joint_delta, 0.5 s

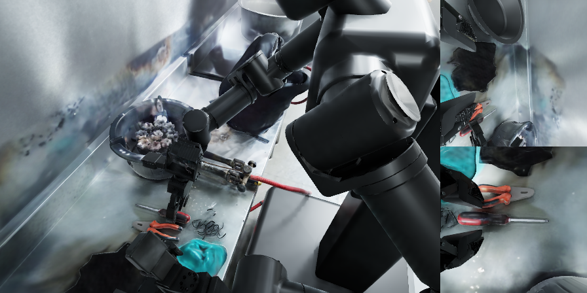R joints -46 -4 77 -63 -117 28 -54, 373 128 25, 10 25 -96, 4 -97 -25, 47. L joints 48 22 39 -140 34 40 -17, 324 395 230, 81 -12 -58, -14 -99 1, 82. Camera 59 544 844, 25 -66 -71, -93 -36 1

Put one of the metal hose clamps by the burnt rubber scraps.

R514425468349462473379501
